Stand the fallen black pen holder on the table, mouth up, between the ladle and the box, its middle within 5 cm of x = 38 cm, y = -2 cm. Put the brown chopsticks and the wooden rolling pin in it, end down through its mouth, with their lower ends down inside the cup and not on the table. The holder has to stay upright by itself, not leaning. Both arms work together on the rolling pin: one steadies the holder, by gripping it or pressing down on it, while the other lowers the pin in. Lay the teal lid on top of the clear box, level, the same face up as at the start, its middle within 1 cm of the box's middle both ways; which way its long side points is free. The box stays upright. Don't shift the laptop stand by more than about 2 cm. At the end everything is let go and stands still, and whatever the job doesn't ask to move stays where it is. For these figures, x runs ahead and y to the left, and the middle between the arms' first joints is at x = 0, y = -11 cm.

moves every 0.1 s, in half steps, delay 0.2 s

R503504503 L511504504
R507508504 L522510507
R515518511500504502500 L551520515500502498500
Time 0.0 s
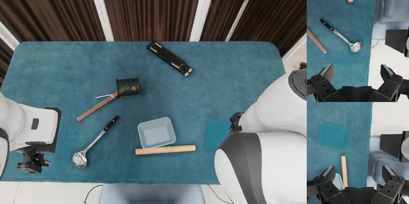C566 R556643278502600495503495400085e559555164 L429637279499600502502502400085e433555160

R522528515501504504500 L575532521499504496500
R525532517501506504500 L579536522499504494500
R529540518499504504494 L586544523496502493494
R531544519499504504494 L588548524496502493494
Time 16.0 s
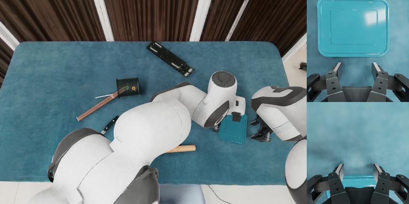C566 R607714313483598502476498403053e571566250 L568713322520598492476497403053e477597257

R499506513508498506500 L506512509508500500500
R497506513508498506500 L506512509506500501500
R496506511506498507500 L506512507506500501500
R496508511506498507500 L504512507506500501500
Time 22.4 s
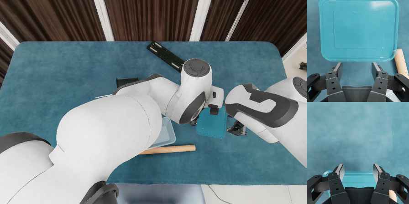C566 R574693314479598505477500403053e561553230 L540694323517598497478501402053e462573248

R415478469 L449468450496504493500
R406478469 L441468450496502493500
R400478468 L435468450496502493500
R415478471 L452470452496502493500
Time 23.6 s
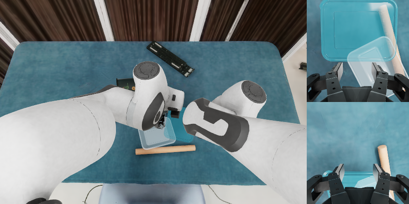C566 R542693311479598504478500403053e555551225 L508692319518598496478500402053e449562240

R419476472 L454474453499504494500
R415476471 L452474452
R421476471 L456476453
R424478473 L458476454
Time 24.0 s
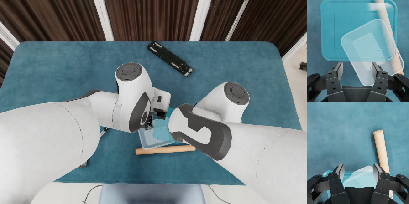C566 R531692309479598504478499403053e552551225 L497692318519598496478500402053e445559237

R439478475 L475478456
R447484477 L482484459
R456490478 L488490460
R458494479 L493494461
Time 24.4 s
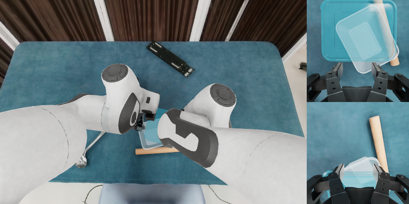C566 R523692308479598504477499403053e551551224 L489691317519598496478501403053e443557235

R465500482 L497498462
R469504483 L504500464
R474510486 L507502468
R476512487 L509504469
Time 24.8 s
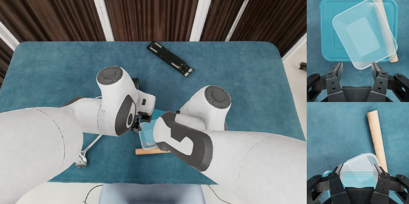C566 R520692307479598504478500402053e550551224 L487693316519598497478501402053e442557234

R478512487 L510506471
R479512489 L510510471497502495500
R479506490 L512508473497502495500
R479502490 L512504473497502495500
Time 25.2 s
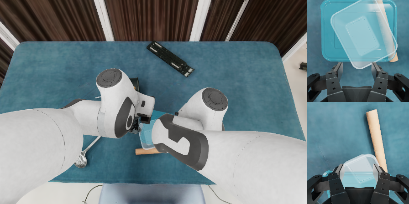C566 R520695307480598504478500403053e549552226 L486694315519598497478501402053e442557235

R480496492 L512498473
R480492492 L512496473
R480492492 L511494475
R480492492 L511494475
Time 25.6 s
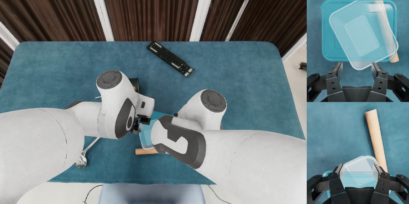C566 R520696306480598504477499403053e549552227 L486695315519598497478501402053e442558236

R480492494 L511494475
R483490496 L513492476
R485488497 L515490478
R485488499 L518488479
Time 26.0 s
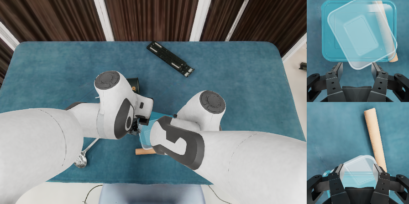C566 R519697306480598504477499403053e548552227 L485696314520598496478501403053e442558236

R485488499 L518488479
R485488499 L518488479
R485488499 L518488479
R485488499 L518488479
R485488499 L518488479
R485488499 L518488479
R485488499 L518488479
R485488499 L518488479
R487490497 L517490477
R488490495 L519490477
R488492493 L521492475
R490492492 L520494473
R488498493 L520502473
R488502495 L519506475
R487500497 L517506477
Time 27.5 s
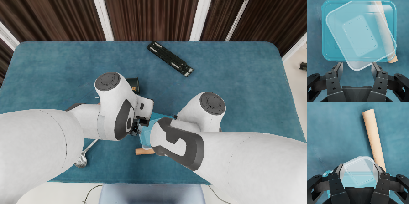C566 R519697305480598504476499403053e548552227 L486696313520598496477501403053e442558236

R485504499 L518510479
R486508501 L516514482
R486510503 L519516483
R486510503 L519518483
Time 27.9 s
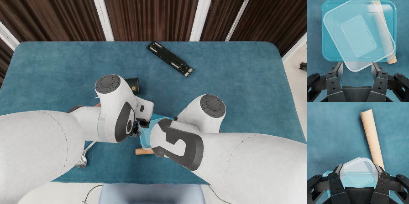C566 R519698304480598504476499403053e548553227 L486697312520598497478501403053e442558236

R489510505 L519518485
R487504505 L519512485
R487500505 L519508485
R487498505 L517504486
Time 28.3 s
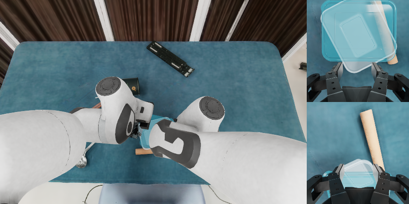C566 R520701303480598505476500403053e547553229 L486700312520598497478501403053e442558237

R487498505 L517502486
R487498505 L517502486
R487498505 L517502486
R487498505 L517502486
R487498505 L517502486
R487498505 L517502486
R487498505 L517502486
R487498505 L517502486
R487498505 L517502486
R487498505 L517502486
R491498504 L514502489
R495500503 L508502490
R504500501 L497500495
R514500499 L485500499
R524492496 L478494501498500500500
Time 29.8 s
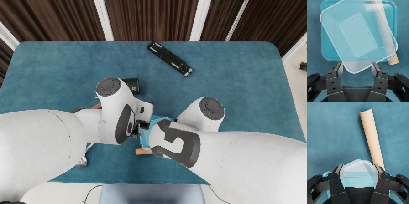C566 R520701303480598505476500403053e547553229 L486700312520598497478501403053e442559237

R534486494 L468488503
R543460492500500498500 L459462508
R553432488 L451436511
R554422483494506499500 L442420526499498496500
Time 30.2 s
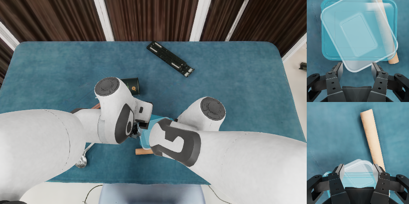C566 R520701304479598505476500403053e548553228 L485700313521598497478502402053e441558237

R550420476489514498500 L437410537498496490500
R545434471489516498500 L440422535498494490500
R540456468485522497500 L439440545497492486495
R538476469483526498500 L439456553496490482495
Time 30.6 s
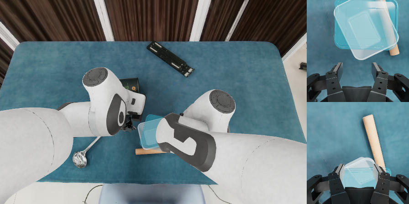C566 R523692305478598505473498404053e551551223 L480691318524597498481503402053e439556234

R536488471479530497500 L439466564493490479500
R537492475483522496500 L448476551494492483500
R536490479483522496500 L450482559494492483500
R533488484483524496500 L454484564493490479500
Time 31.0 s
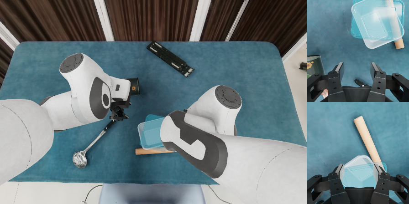C566 R524689303477597501461492408053e552550219 L472684326532595501487505401048e436556233

R534486486481528496500 L450482574493490477500
R534486488483524496500 L455484562493492481500
R534488488483524496500 L452484565495492481500
R536488487481526496500 L452484569495492479500
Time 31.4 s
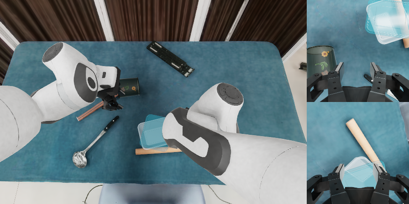C566 R524689302476597497450485415053e553550219 L466682336540591502494505400048e432558237

R536490485479530497500 L448480576494490475500
R534492488483524496500 L455484560495494481500
R534492488483524496500 L451498563495494481500
R532492488479528497500 L452508567495492479500
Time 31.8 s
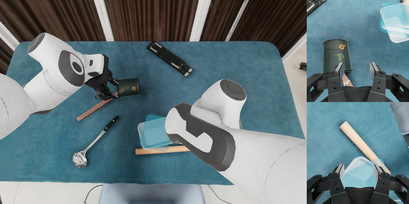C566 R525688301474596493440478423053e553550219 L461679346549587504501504400048e428562243

R532492486477530497500 L449516572497492478500
R532494488477532497500 L444528577497492478500
R533496490477534497500 L442540577497494478500
R533498490475534498500 L446544574495494481500
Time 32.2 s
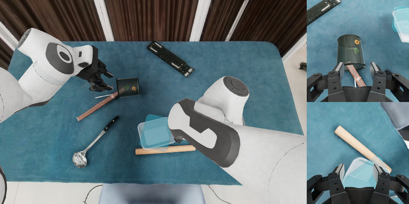C566 R526687301472596489431473433053e554550219 L455680356556582507508503400048e424568250

R532498488473540500500 L454540564496496482500
R530498489469546501500 L460532557498496484500
R528496489467550501500 L472516537499500488500
R528496489466552502500 L480502519498502492500
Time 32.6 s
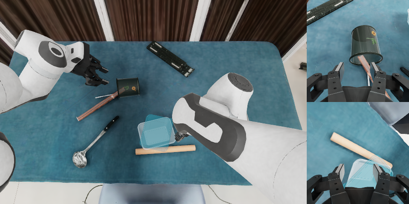C566 R527686300470594485421467449053e554550220 L448688366562578509514501401048e418577258

R527496492466552504500 L487492507499504494500
R526496490468552503500 L489486498499504496500
R526496490468552503500 L489486496
R526496488466552502500 L488488495
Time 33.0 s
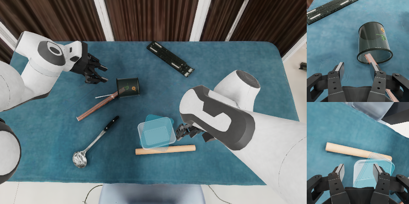C566 R528685299464591480412460475053e555550221 L447690370565576510515501401048e416582261

R526494488466552502500 L488490495
R526494490466552504500 L488494495
R526494490466552504500 L493496496
R526494488466552504500 L497498497
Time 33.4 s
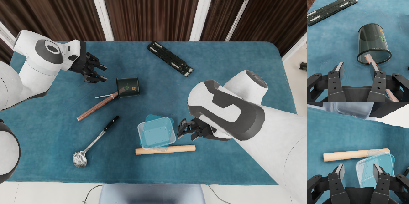C566 R529685298457587478410457504053e556551223 L446689370566575509514500401048e416582261

R526494488466552504500
R525492486466552504500
R525492486466552504500
R525492484466552504500
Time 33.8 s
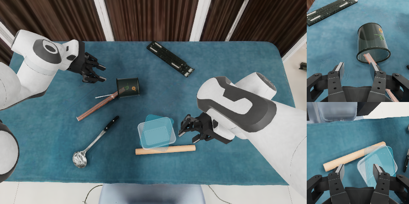C566 R530684298449583478416457532053e557551224 L445689370566575509514500401048e416582261

R525498482466552504500
R524506480466552506500
R525516476466552506500
R525526474464552506500
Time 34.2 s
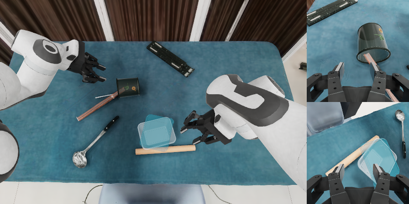C566 R531683299442580481428462558053e558551224 L445689370566575509514500401048e416582261

R527530473464552504500
R525534476466550504500
R526534478468550503500
R526532479470546503500
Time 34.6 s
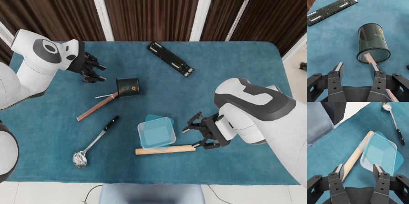C566 R532687297436575485447470579053e559552226 L445688370566575509513500401048e416582261

R525526482476538502500
R523522482480532501500 L499502496
R523518482480530501500 L497502497
R521518483480530503500 L497502497
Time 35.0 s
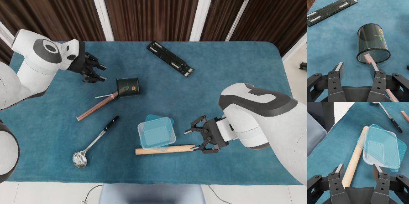C566 R533691296432572490465480592053e559553230 L445688370566575509513500401048e416582261

R521516483484526502500
R521514483486524501500
R521514483486522501500
R519508483488516501500
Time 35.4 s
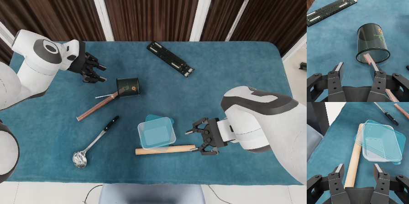C566 R534694296430571494477486596053e559554231 L445689369566575509513500401048e416582261

R517504486490512500500
R517502486492508500500
R515500486494506499500
R515500486496506499500
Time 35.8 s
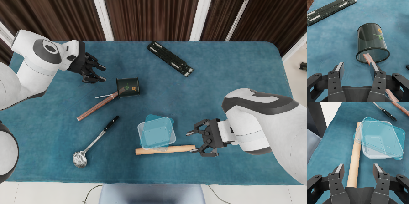C566 R535695296429571495483489598053e560554232 L445689369566575509513500401048e416582261

R515500486496504501500
R513500487
R510498489
R504496493
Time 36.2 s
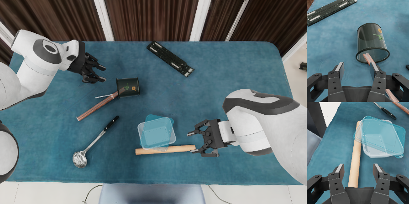C566 R536696295430571496485491598053e560554232 L445689369566575509513500401048e416582261

R501494496
R497494497
R497494497
R498494499
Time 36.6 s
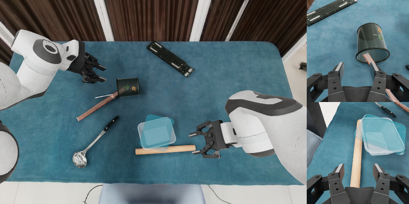C566 R537696294429571496486492599053e560554232 L445689369566575509513500401048e416582261

R500494498
R500496500
R502496500
R502496500
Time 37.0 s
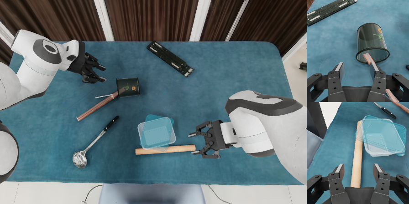C566 R536696294429570496486492599053e560554232 L445689369566575509513500401048e416582261

hold
hold
hold
hold
hold
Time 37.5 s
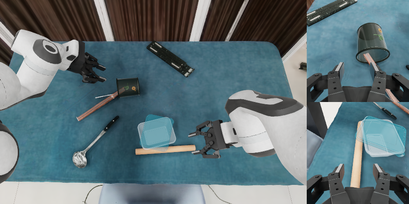C566 R536695294429570495485491598053e560554231 L445689369566575509513500401048e416582261

hold
R494514499496504499493 L511514502
R487526499491508498493 L519526504
R473550498487512499488 L537550508500502500492
R463568499483514498494 L548564513500504500492
R462570503485514497495 L544562514500504498493
